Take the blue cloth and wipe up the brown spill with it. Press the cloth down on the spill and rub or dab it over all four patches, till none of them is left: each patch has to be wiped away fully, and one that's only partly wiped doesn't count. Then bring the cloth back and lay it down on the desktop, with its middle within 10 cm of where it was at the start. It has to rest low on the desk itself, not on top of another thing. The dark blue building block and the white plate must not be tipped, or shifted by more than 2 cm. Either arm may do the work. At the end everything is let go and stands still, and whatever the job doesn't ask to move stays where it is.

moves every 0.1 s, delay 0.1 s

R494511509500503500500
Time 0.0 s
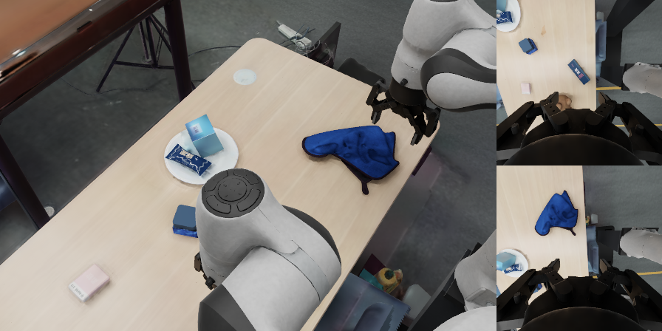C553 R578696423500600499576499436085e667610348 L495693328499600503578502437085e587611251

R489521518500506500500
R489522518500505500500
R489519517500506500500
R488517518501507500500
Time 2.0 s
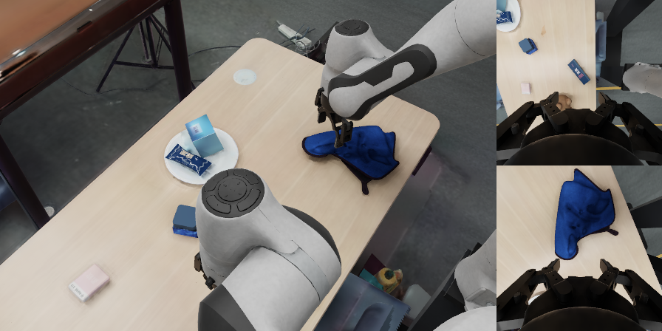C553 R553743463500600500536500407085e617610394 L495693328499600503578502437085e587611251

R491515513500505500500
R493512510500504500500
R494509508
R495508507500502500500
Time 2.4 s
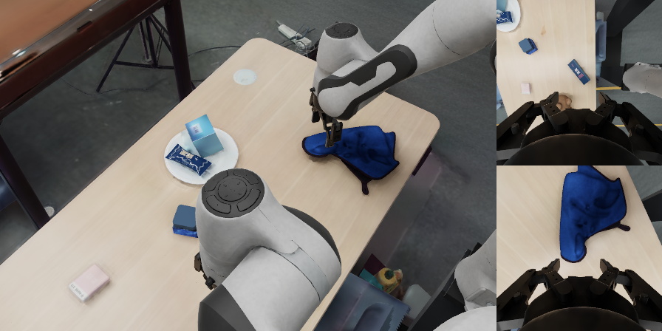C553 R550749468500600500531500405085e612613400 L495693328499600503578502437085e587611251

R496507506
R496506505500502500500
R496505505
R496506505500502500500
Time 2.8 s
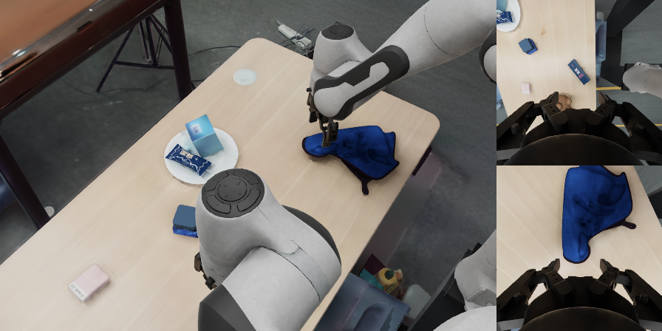C553 R549751470500600500529500404085e610615402 L495693328499600503578502437085e587611251

R497506505
R498504503
R499502501
hold
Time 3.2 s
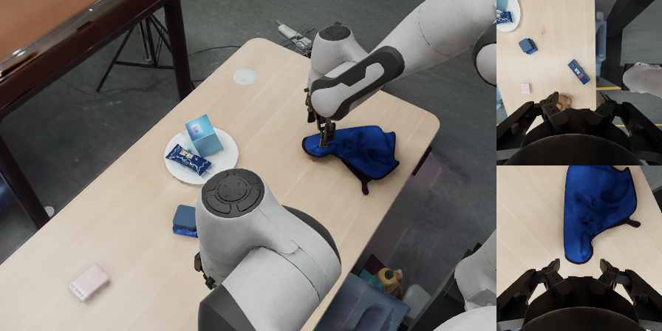C553 R548752471500600500528500404085e608617404 L495693328499600503578502437085e587611251

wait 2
R498509501
R497518502
R496525503
R497523503
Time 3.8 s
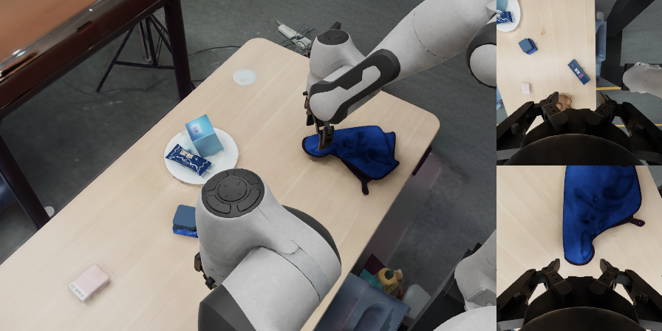C553 R547759471500600500527499404085e607619405 L495693328499600503578502437085e587611251

R498511502
R499509501
R499510500
R499513500
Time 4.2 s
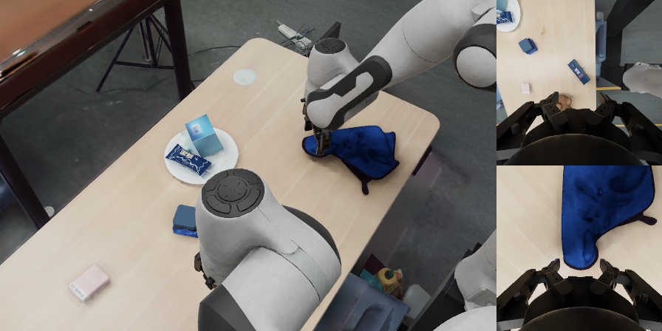C553 R547763472500600500527500404085e604622408 L495693328499600503578502437085e587611251

R499509501
R499504501
R499505500
R500508500
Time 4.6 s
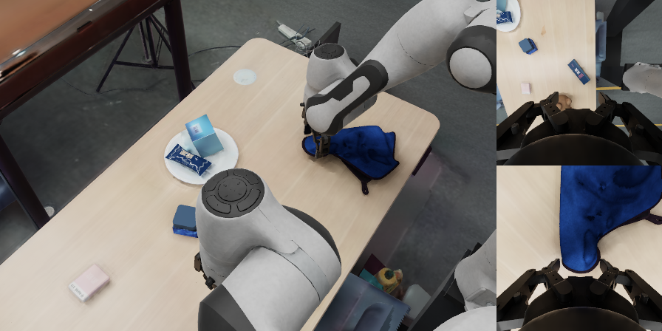C553 R547766472500600500527500404085e602623410 L495693328499600503578502437085e587611251

R499507501
R499505501
R499505500
R499504500500500500460
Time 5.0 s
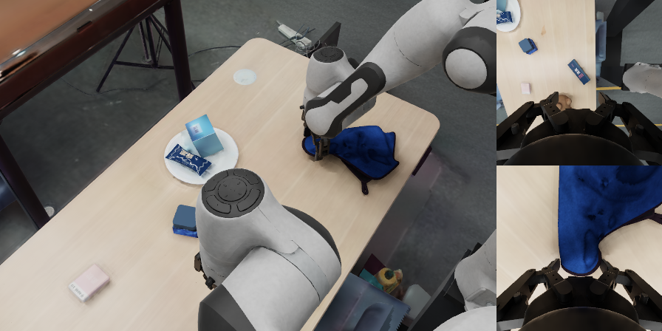C553 R547769472500600500527500404085e601624410 L495693328499600503578502437085e587611251

R499503500500500500460
R499500501500500500460
R500500500500500500460
R500500500500500500460
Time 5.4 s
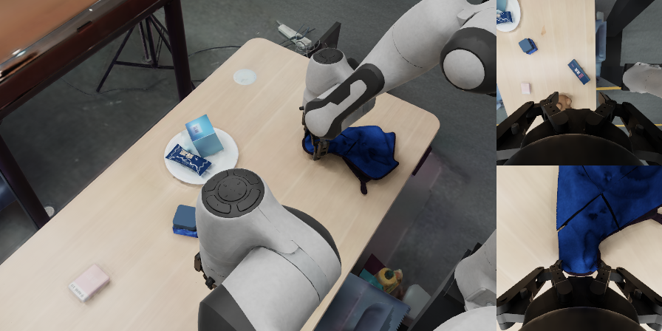C553 R546769472500600500527500404060e601625411 L495693328499600503578502437085e587611251

R501503498500500500460
R501504498500500500460
R501504498500500500460
R501504498
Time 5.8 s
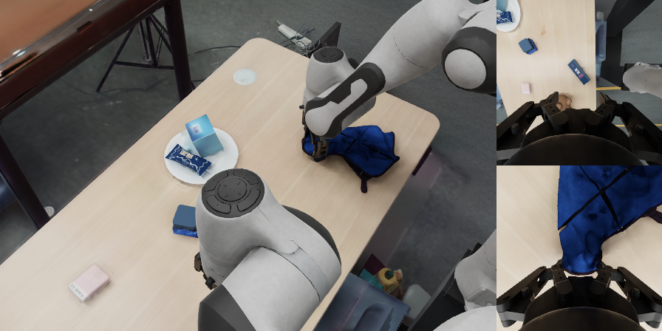C553 R546768472500600501527501404059e601624411 L495693328499600503578502437085e587611251

R501504498
R501504498
R501504498
R501504498
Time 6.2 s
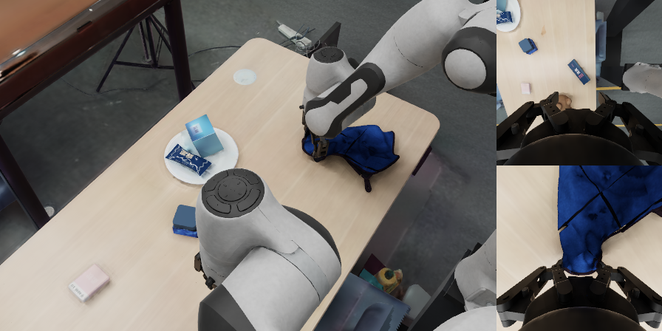C553 R546768472500600501527501404059e601624410 L495693328499600503578502437085e587611251

R501504498
R501504498
R501504498
R501504498
R501504498
R501504498
R501504498
R501504498
R501504498
R501504498
R501504498
R501504498
R493499487
R484495475
R483494474
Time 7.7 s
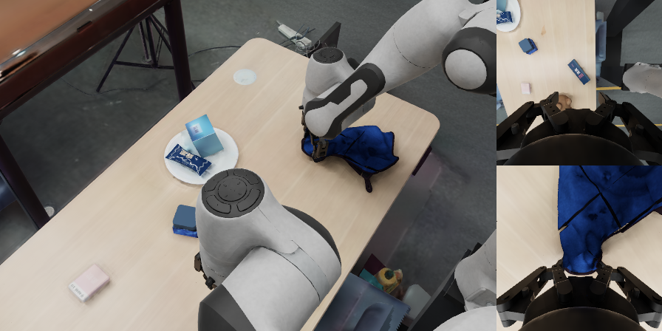C553 R543767468499600500527501404058e601624409 L495693328499600503578502437085e587611251

R483496475
R485499479499500499460
R480499472500500499460
R485498481500500500460
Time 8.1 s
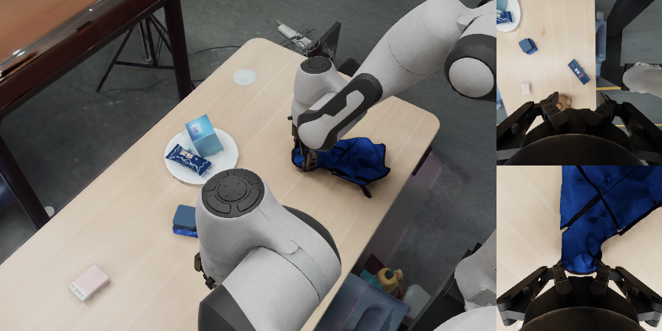C553 R535766457500600500528500404057e599623405 L495693328499600503578502437085e587611251

R488499483
R487500482
R478500471
R484500479
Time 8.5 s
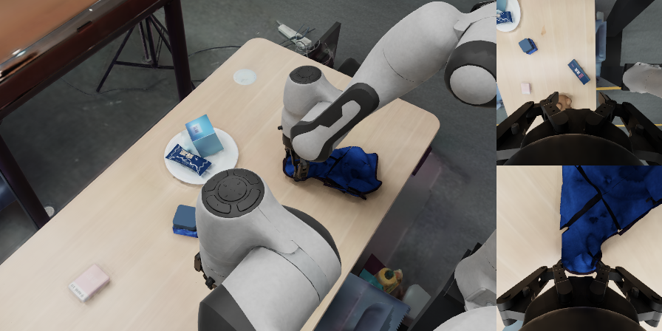C553 R529766448500600500528500404057e597622401 L495693328499600503578502437085e587611251

R488500485
R486500484
R477500471
R483500479
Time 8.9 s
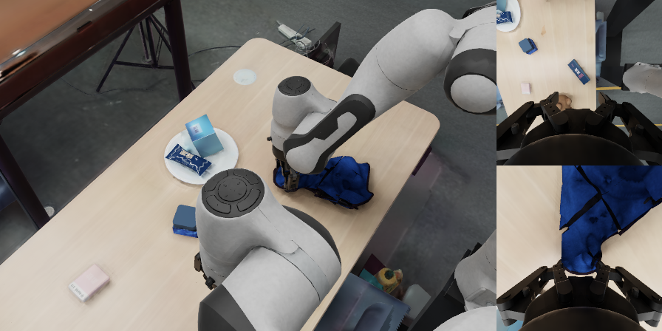C553 R522766439499600500528500404057e594622398 L495693328499600503578502437085e587611251

R488501485
R486500485
R477501471
R484500479
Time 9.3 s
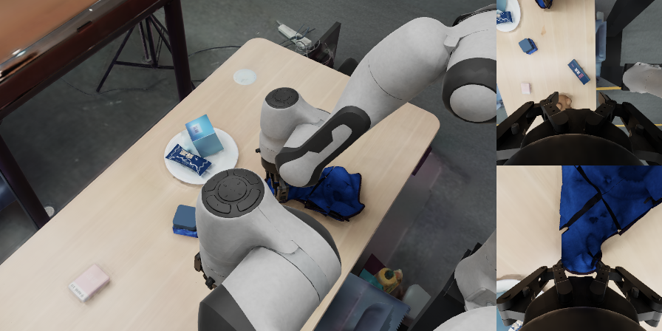C553 R515766430499600500528500404057e592623395 L495693328499600503578502437085e587611251

R488501485
R487501486
R480501476
R484501478
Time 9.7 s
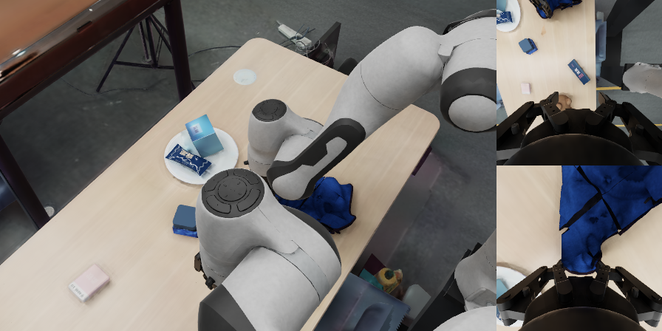C553 R508766421499600500528500404057e589624392 L495693328499600503578502437085e587611251

R491502489
R493503494
R491503491
R492502490
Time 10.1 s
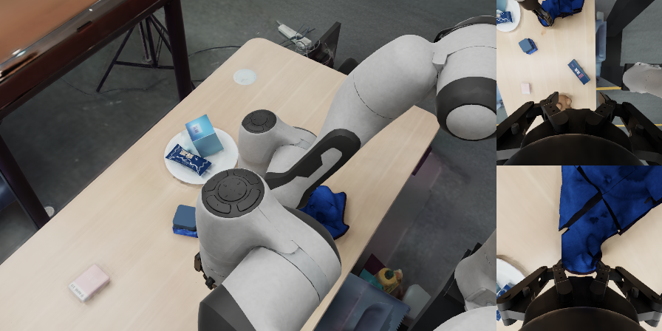C553 R505767417500600500528500404056e587626390 L495693328499600503578502437085e587611251

R495502494
R496503496
R497502497
R498505497
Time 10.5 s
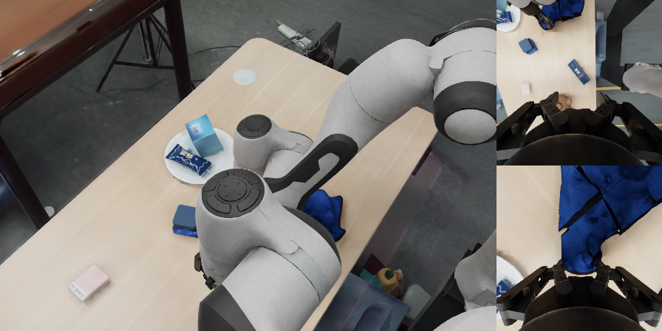C553 R503767415499600500528500404056e585626389 L495693328499600503578502437085e587611251

R500508499
R500510500
R500509500
R501508500
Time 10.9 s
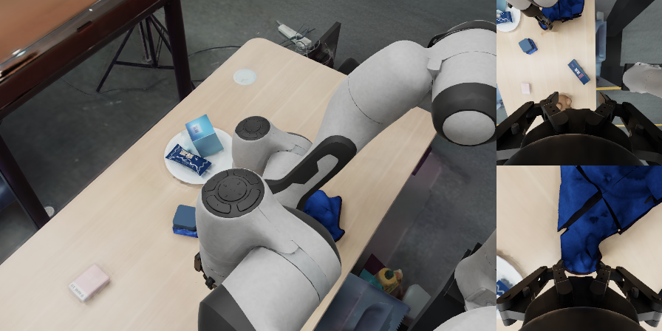C553 R503768415500600500528500404057e585627388 L495693328499600503578502437085e587611251

R501507500
R501507500
R501507500
R501507500
R501507500
R501507500
R501507500
R501507500
R501507500
R501507500
R501507500
R496506490
R490505480
R482505475
R479505477
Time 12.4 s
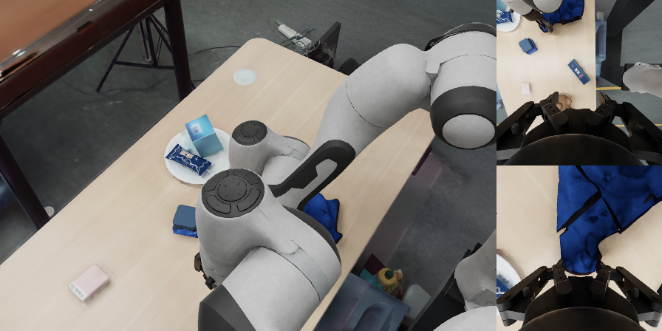C553 R499768409499600500528501404057e583628387 L495693328499600503578502437085e587611251

R479505489
R480505494
R485505502
R489505508
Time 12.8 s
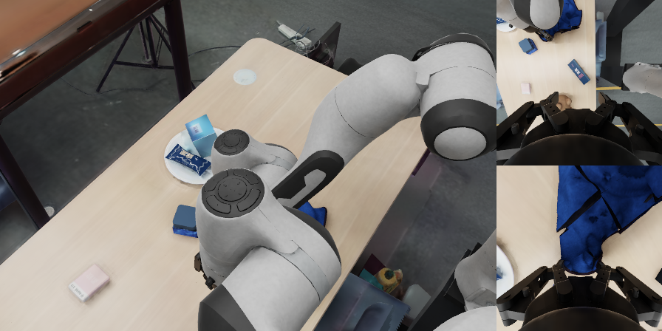C553 R491768406500600500528500404057e580631386 L495693328499600503578502437085e587611251

R502505516
R511505521
R521505520
R525505516
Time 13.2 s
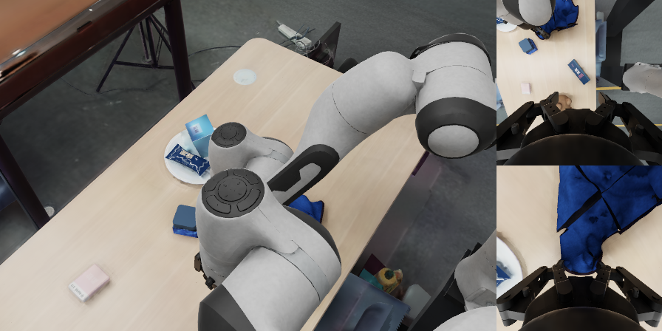C553 R493768413499600500528500404057e581631388 L495693328499600503578502437085e587611251

R526505509
R526505505
R518505497
R511505491
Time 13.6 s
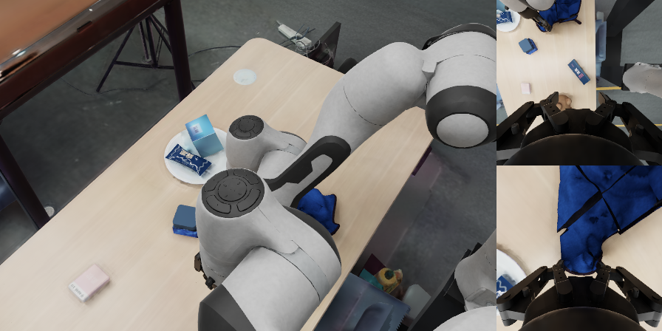C553 R501768416499600500528501404057e583628389 L495693328499600503578502437085e587611251

R496505485
R486505481
R479505481
R478505484
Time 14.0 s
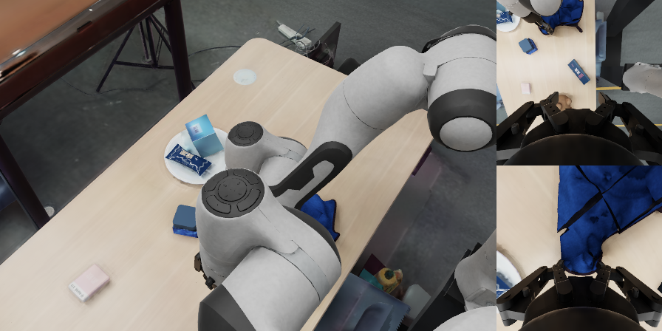C553 R496768409499600500528500404057e582629387 L495693328499600503578502437085e587611251

R482505491
R485505494
R497505502
R506505509
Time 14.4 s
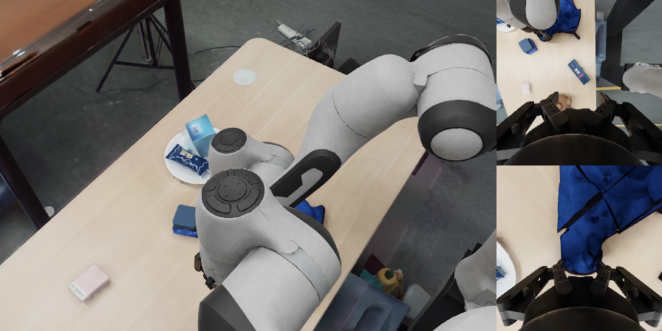C553 R491768407500600500528500404057e580631386 L495693328499600503578502437085e587611251

R518505515
R525505517
R520505509
R516505505
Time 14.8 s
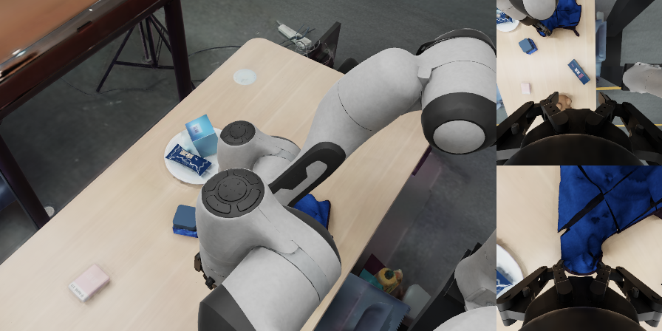C553 R497768413499600500528500404057e582629388 L495693328499600503578502437085e587611251

R515505504
R518505507
R515505506
R513498505
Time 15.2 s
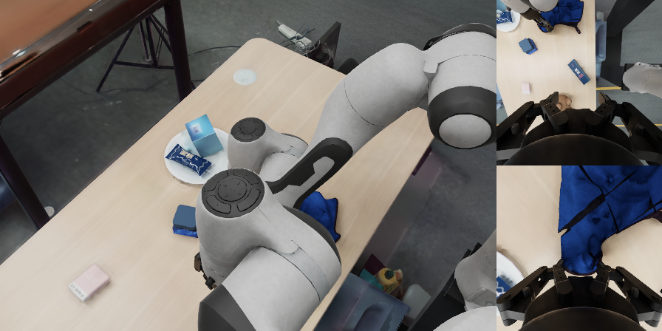C553 R501768415499600500528500404057e585627388 L495693328499600503578502437085e587611251

R515491505
R513492504
R505496502
R499501498
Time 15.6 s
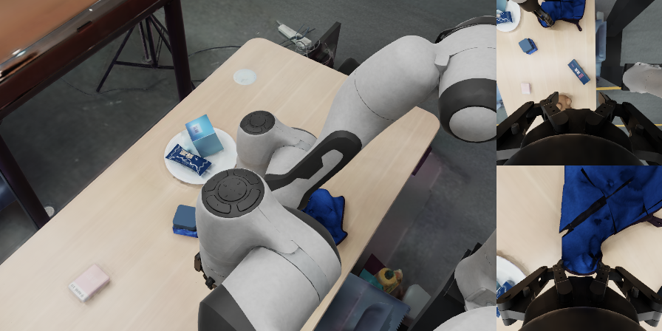C553 R505765417500600500528500404056e587625389 L495693328499600503578502437085e587611251

R499502499
hold
R508499512
R519498523
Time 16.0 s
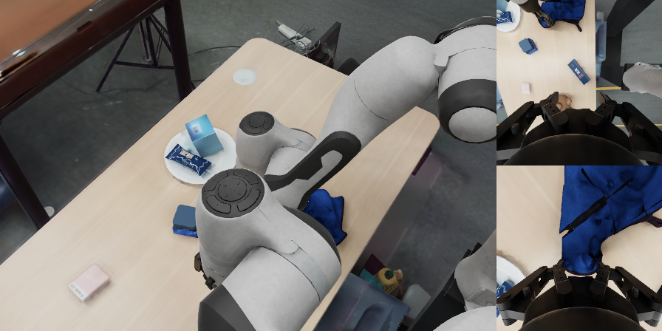C553 R506766417500600500528500404056e588624389 L495693328499600503578502437085e587611251

R518498522
R516498519
R516500518
R522500526
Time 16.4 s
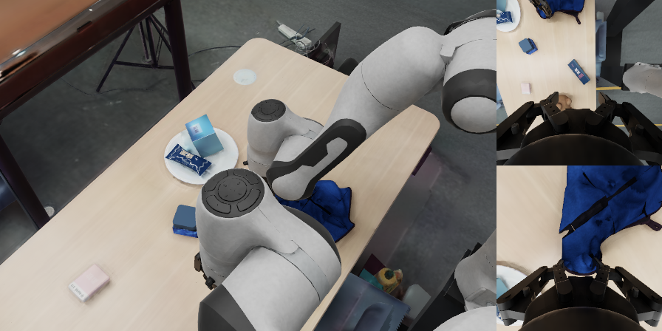C553 R513765426500600500528500404056e591623392 L495693328499600503578502437085e587611251

R525499530
R522499526
R520499523
R521499526
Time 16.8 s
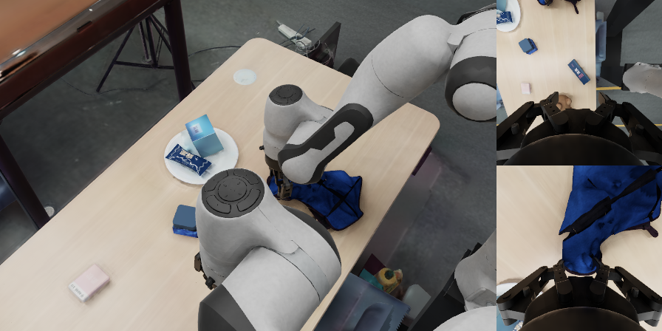C553 R523765439500600500527500404056e594622396 L495693328499600503578502437085e587611251

R522499527
R522500526
R521500525
R521499526
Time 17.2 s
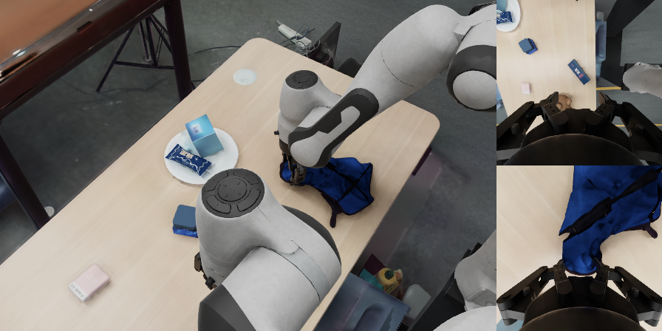C553 R532765450500600500527500404056e597621400 L495693328499600503578502437085e587611251

R521499526
R521500525
R519502522
R515502518
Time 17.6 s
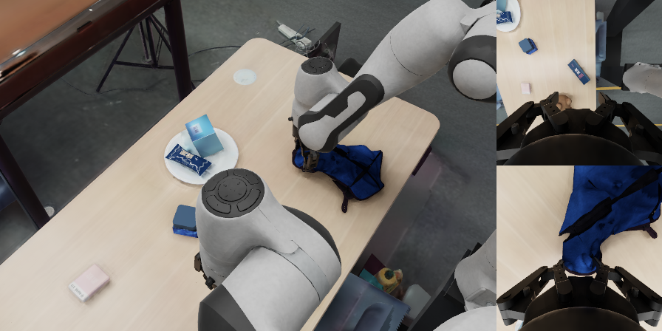C553 R541765461500600500527500404056e600621404 L495693328499600503578502437085e587611251

R512502515
R506501510
R505502508
R505503507
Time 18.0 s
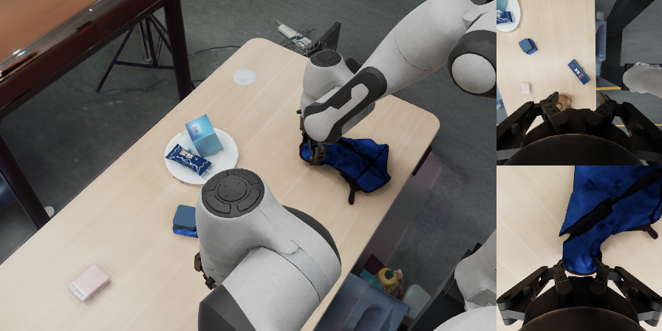C553 R544766466500600500528500404056e601622406 L495693328499600503578502437085e587611251

R506503508
R505502507
R504502506
R504502506
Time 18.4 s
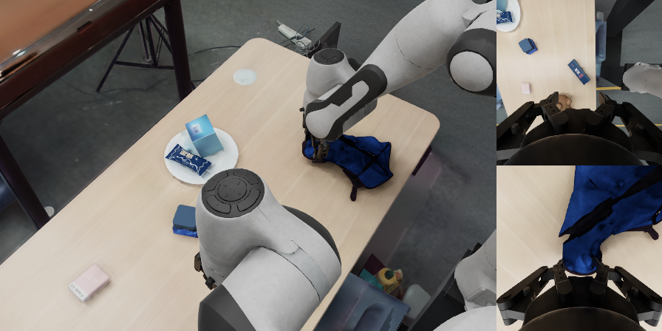C553 R546767468500600500528500404056e602622408 L495693328499600503578502437085e587611251

R504503507
R504502505
R502502502
R501502500
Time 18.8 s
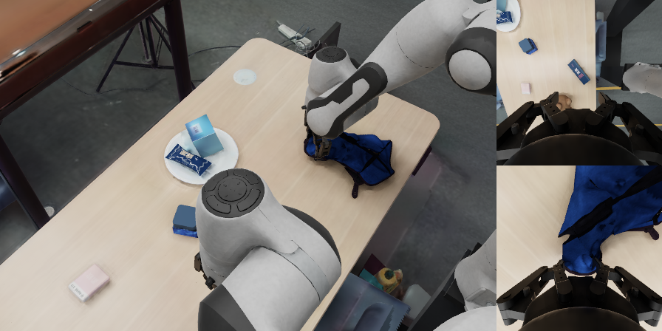C553 R548767470500600500528500404056e602623409 L495693328499600503578502437085e587611251

R501502500
R501502500
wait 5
R500501500500500500530
R500501500500500500530
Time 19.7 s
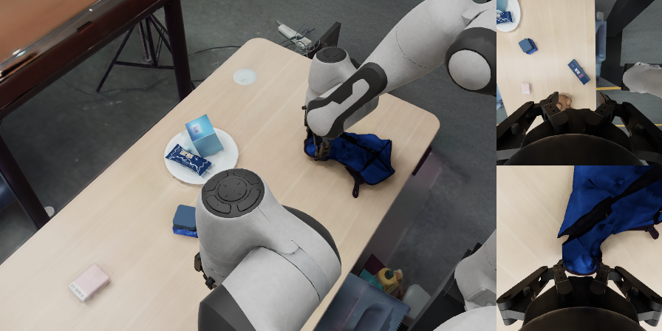C553 R548767470500600500528500404056e602623409 L495693328499600503578502437085e587611251

R500501500500500500530
R499499501500500500523
R499497501500500500514
R500498500500500500506
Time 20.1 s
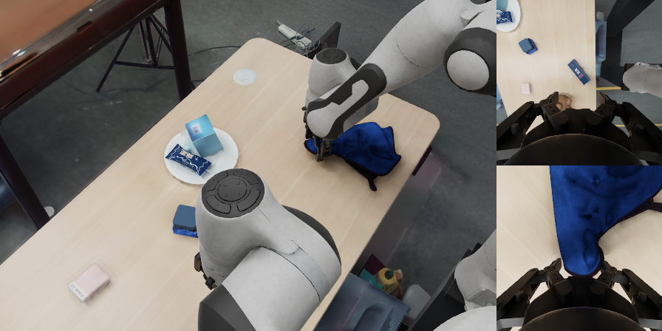C553 R548768471500600500528500404085e602623409 L495693328499600503578502437085e587611251

hold
hold
hold
hold
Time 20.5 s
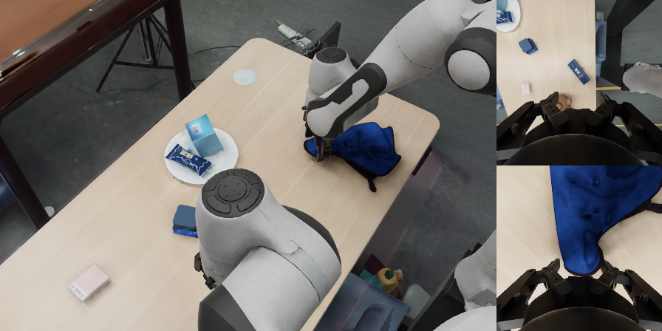C553 R548767470500600500528500404085e602623409 L495693328499600503578502437085e587611251

hold
hold
hold
R500487500
R500475500
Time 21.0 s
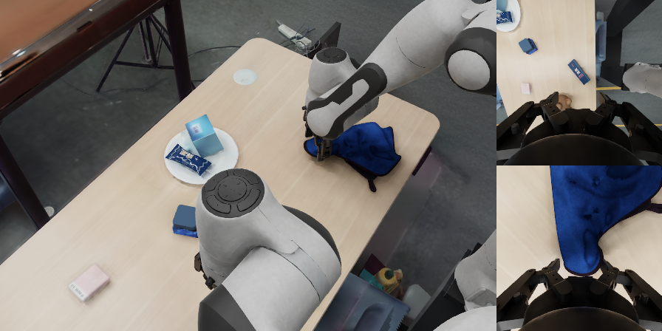C553 R548766471499600500528500404085e604621407 L495693328499600503578502437085e587611251

R501456499
R501448498
R501446498
R501447499
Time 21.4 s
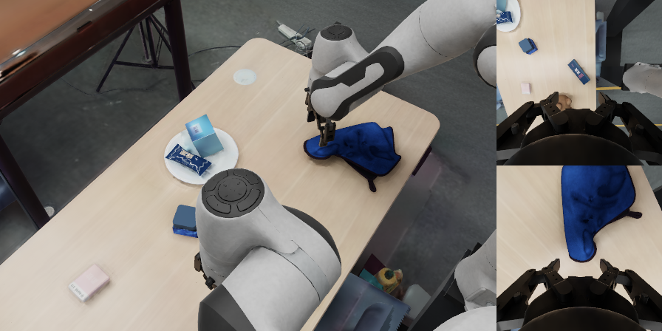C553 R548746471499600500528501404085e610615401 L495693328499600503578502437085e587611251

R501471500
R500493500
R500508500
R499505501
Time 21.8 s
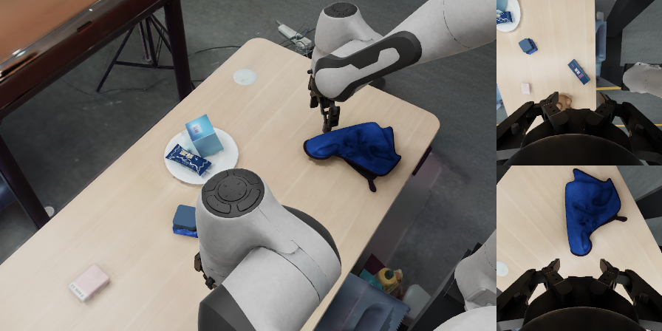C553 R548739470500600500528500404085e615611396 L495693328499600503578502437085e587611251

R499498501
hold
hold
hold
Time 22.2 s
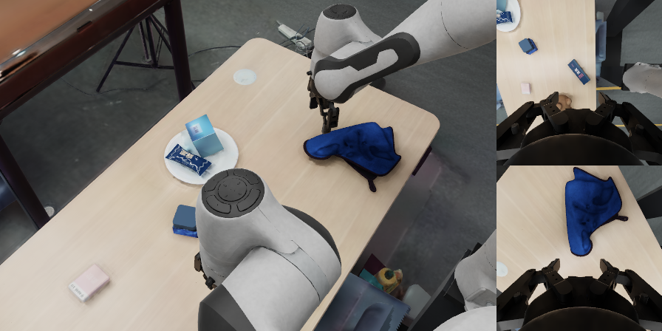C553 R548738470500600500528500404085e614611397 L495693328499600503578502437085e587611251

hold
hold
hold
hold
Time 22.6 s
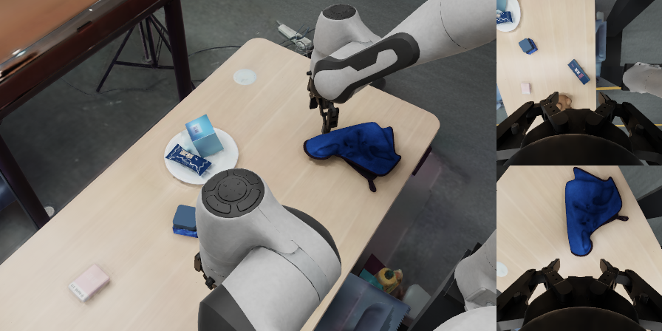C553 R548739470500600500528500404085e614611397 L495693328499600503578502437085e587611251

hold
hold
hold
hold
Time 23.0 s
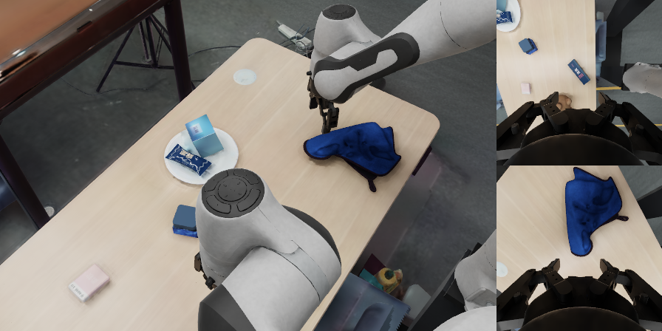C553 R548739471500600500528500404085e614611397 L495693328499600503578502437085e587611251

hold
hold
hold
hold
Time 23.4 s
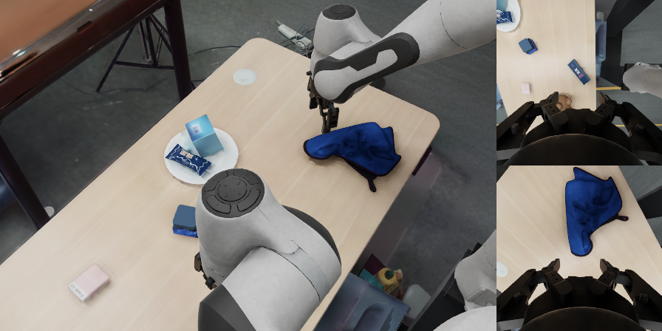C553 R548739471500600500528500404085e614611397 L495693328499600503578502437085e587611251

done
